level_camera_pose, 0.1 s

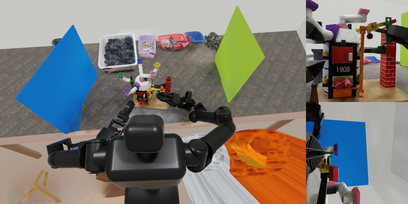R 27 979 601, -94 -33 10, 11 0 99, 7. L -157 1036 578, 43 1 90, 1 100 -1, 31. Camera 1178, -1 87 49, 100 1 0
R507745400406467510511500599007 L461759394543501590501600499031

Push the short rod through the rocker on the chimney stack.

R507745400406467510511500599000 L461759394543501590501600499032
